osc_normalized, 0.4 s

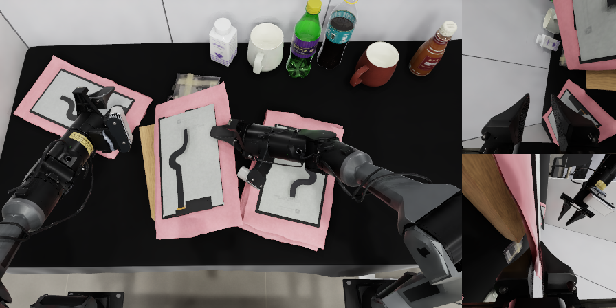R 327 19 159, 37 85 -38, -2 42 91, 6. L 395 229 191, 88 -27 -38, -43 -12 -90, 39. Camera -11 -3 857, 39 0 -92, -4 -100 -1

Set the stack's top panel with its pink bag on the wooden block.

[0.055, 0.337, -0.131, 0.004, 0.009, 0.145, 1.00, -0.246, 0.236, -0.209, 0.598, -0.198, -0.471, 0.28]
